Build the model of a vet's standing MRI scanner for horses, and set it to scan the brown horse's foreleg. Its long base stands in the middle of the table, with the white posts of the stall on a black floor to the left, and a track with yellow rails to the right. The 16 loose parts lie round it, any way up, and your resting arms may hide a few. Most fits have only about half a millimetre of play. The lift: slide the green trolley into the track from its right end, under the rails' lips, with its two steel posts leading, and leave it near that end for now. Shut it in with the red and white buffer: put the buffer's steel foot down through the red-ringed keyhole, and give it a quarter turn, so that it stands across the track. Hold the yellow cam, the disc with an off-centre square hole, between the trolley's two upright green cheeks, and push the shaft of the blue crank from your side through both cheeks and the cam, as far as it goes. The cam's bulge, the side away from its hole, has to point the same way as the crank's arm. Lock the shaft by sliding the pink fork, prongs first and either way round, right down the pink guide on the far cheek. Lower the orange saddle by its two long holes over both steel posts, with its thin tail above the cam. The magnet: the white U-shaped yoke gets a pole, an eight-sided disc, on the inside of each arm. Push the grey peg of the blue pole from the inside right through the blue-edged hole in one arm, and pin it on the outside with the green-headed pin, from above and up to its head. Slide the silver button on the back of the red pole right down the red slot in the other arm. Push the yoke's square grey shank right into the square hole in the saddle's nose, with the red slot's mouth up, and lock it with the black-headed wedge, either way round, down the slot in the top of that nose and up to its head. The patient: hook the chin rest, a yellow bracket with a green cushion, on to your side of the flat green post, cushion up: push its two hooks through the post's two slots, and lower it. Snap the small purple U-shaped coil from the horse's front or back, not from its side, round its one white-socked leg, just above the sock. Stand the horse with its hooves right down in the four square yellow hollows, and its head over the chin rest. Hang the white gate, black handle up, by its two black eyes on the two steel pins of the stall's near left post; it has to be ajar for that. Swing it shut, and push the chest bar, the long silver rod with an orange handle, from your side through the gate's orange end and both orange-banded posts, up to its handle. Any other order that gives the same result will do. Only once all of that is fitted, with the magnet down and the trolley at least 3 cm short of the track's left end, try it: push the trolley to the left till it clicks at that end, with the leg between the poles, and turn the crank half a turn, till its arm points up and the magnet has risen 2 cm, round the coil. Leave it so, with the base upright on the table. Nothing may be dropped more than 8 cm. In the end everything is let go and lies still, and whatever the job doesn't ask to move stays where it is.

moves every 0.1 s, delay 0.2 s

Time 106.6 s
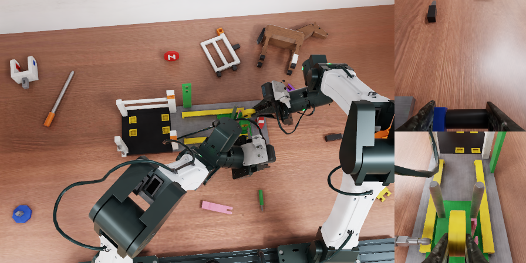C571 R540705337413549491490500599011 L552712306586551509510502400037

R501509497
R501508497
R501508497
R501507498
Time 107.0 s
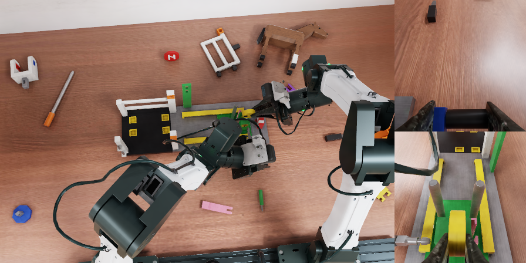C571 R540706337413549491490500599011 L552712306586551509510502400037

R501507498
R501507498
R501507498
R501507498
R501507498
R501507498
R501506499
R501502500
hold
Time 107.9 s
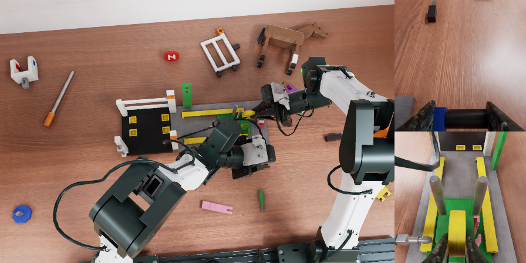C571 R540707337413549491490501599011 L552712306586551509510502400037

hold
R501504501
R501507501501501500490
R502509501
R501507501499502502490
R501506501
